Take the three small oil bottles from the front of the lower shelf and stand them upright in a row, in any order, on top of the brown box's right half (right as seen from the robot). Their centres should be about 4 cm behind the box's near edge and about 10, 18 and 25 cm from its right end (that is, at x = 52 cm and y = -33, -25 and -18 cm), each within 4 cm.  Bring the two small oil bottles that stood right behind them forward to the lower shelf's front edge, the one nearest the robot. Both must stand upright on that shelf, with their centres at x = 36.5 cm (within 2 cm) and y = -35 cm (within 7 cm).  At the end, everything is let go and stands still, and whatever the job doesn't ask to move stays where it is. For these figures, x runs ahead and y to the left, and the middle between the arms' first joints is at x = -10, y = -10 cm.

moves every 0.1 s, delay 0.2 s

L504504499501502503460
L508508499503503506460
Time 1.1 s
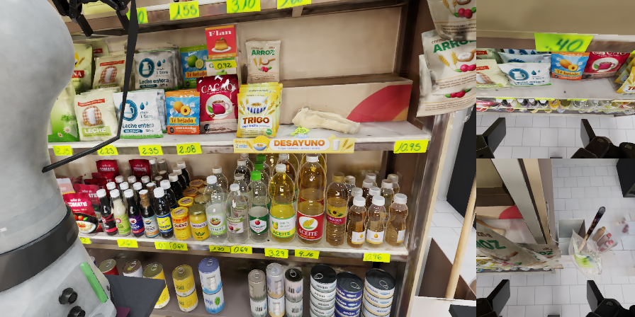C521 R617489373509588546598501479088e572442229 L438488408511588546598497482088e425441257

L517515498506507513460
L525521497508510518463
L535529495512514525473
L541535493514516530482
L545539492516517533491
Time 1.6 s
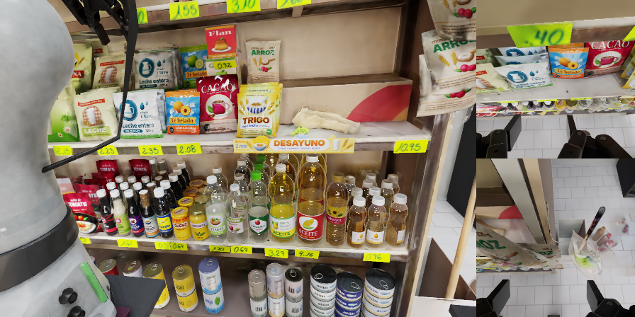C521 R617489373509588546598501479088e572442229 L442493408503587549596510476053e425442256

L546540491517517533500
L548540491517518532500e375473583
L556541492517521532500e389454606
L564547493518523535500e435436614
L569551495519524539500e493423616
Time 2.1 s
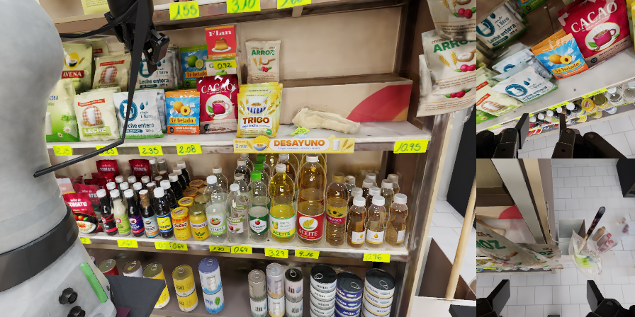C521 R617489373509588546598501479088e572442229 L455506405480574564576553463039e416440262

L571557495520525540500e550418610
L568560494518523540500
L561558494515520538500
L561552497514518536500
L565548498513517534500
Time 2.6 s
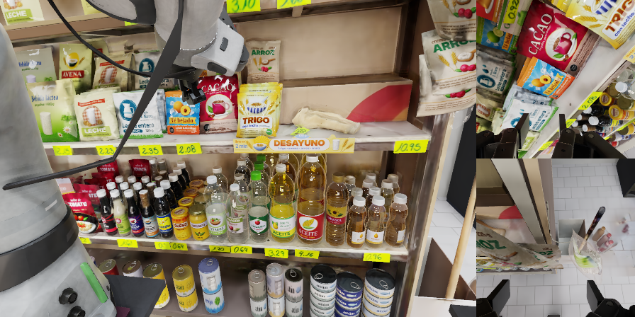C521 R617489373509588546598501479088e572442229 L473520403473546585534587464039e411424290

L567550497513517533500
L567555496513517533500
L564559494513517534500
L561563492512516534500
L559564491513516535500
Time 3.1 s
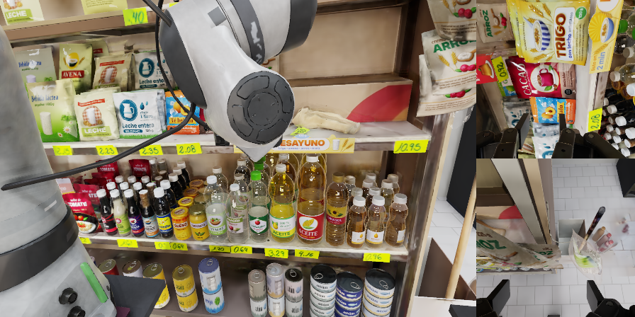C521 R617489373509588546598501479088e572442229 L493532402480516597484597481039e451417319

L558561492514516536500
L557556493515516536500
L556552494516516536500
L556548494517516536500
L556545494518517537500
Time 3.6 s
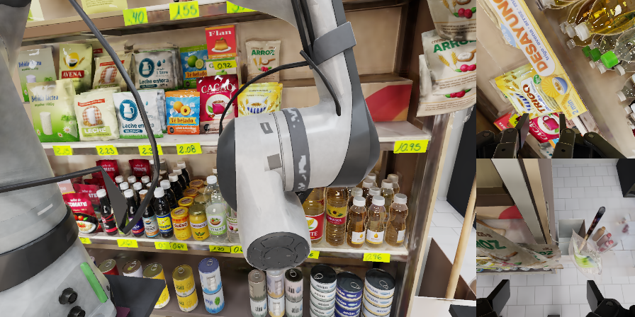C521 R617489373509588546598501479088e572442229 L514555398504495600440580506039e489441342

L556543493519517536500
L556542492519518536500
L556541491519518536500
L556540491519518534500
L556539491519517532500
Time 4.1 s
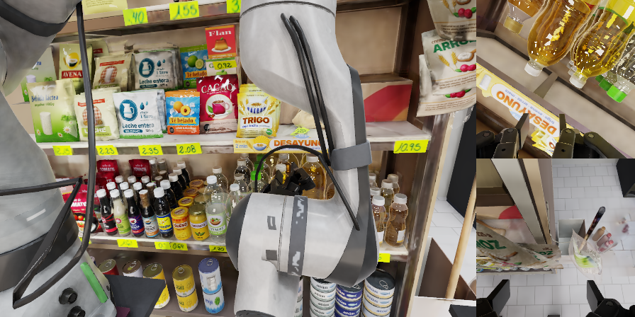C521 R617489373509588546598501479088e572442229 L531570396529486595418547532039e505462342

L556540491516515529500
L556543491514513526500
L557544495513507516500
L559544499512502507500
L557543505511498501500
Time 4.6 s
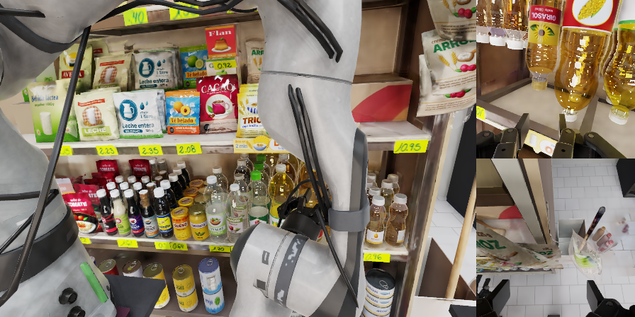C521 R617489373509588546598501479088e572442229 L549585394553484584416509554039e512477335

L555543510510496499500
L546537515508494499500
L538531519507493500500
L528522518505493500500
L520515517503493500500
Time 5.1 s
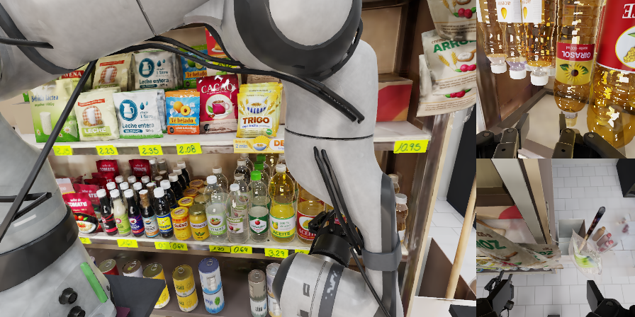C521 R617489373509588546598501479088e572442229 L567598396552477582416502554039e514495334

L512509512502495501500
L507506508502496501500
L504504505501497502500
L502503503501497502500
L502503503501497502500
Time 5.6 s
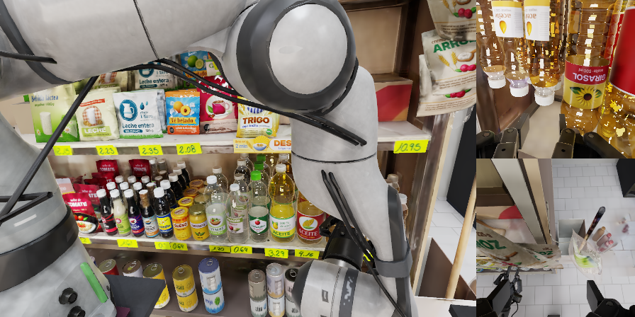C521 R617489373509588546598501479088e572442229 L573602400548474584414502550039e514503334

L502502502501497502500
L502502502
hold
hold
hold
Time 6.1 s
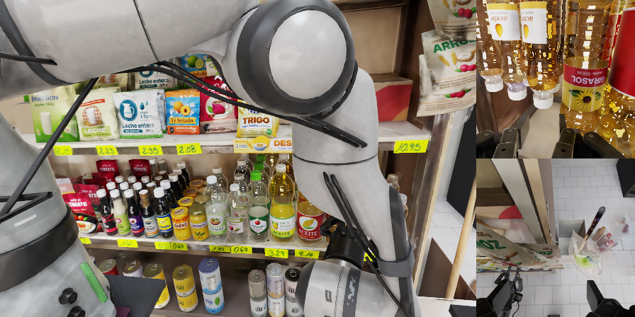C521 R617489373509588546598501479088e572442229 L574603401546474585412500548039e514504334

hold
hold
L500499498
L500499498
hold
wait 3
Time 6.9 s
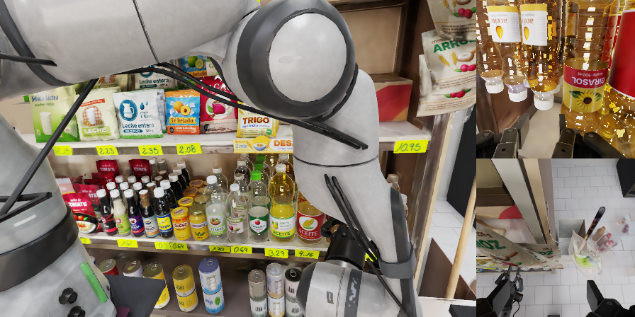C521 R617489373509588546598501479088e572442229 L574603401546474585412500548039e514505334

hold
L506501507500498500500
L512503513500495500500
L518504522500491500500
L520506528500487499500
L516507529500486499500
L512507527500486499500
L507508521499488499500
L504508516499490500500
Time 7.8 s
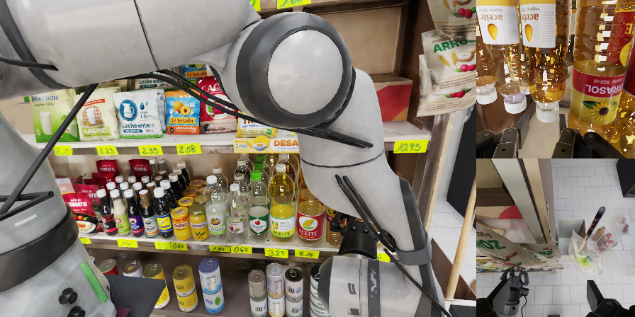C521 R617489373509588546598501479088e572442229 L580603407537474589408499538039e513508335

L501508511499494500500
L499507507499496500500
L498506505
L499506505
L499505505
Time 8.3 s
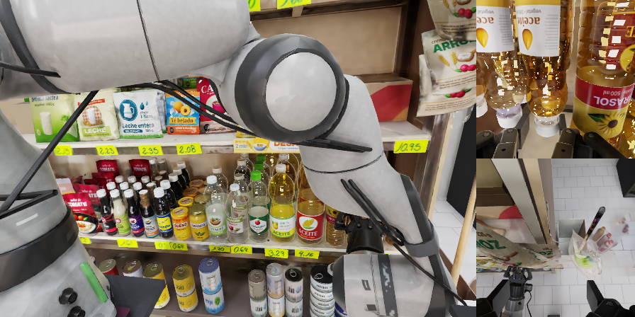C521 R617489373509588546598501479088e572442229 L581603411530474592405500531039e512513336

L499504505
L499503504
L499501502
hold
hold
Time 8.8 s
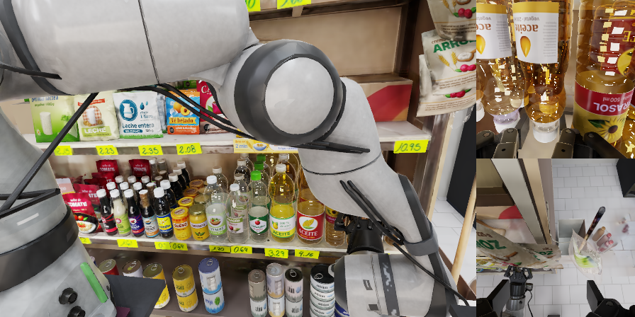C521 R617489373509588546598501479088e572442229 L581604412528474593404500529039e511514337

hold
L499500500500500500461
L499500500500500500461
L500500500500500500463
L501499499501501500470
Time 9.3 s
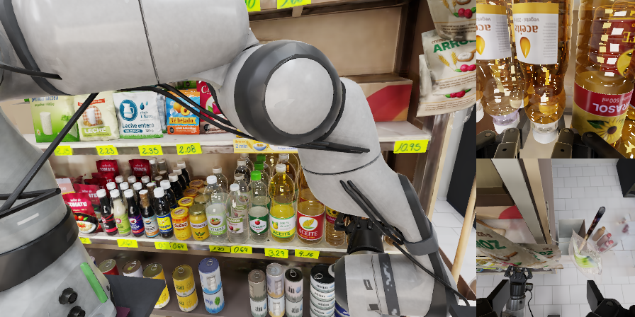C521 R617489373509588546598501479088e572442229 L581605412527475593404500528033e511514337

L500494495501502500470
L500490492501502500470
L499489489501506500490
L499488486501511500490
L497485478500516499490
L495483473500521499490
L486469463500521499490
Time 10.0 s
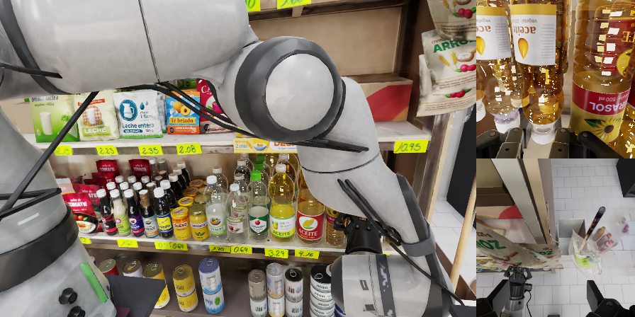C521 R617489373509588546598501479088e572442229 L581605411531475592405499532030e512512337

L477455456500520499490
L470436457501515499490
L468420462501512498490
L471407472500508498490
L472400482500506498490
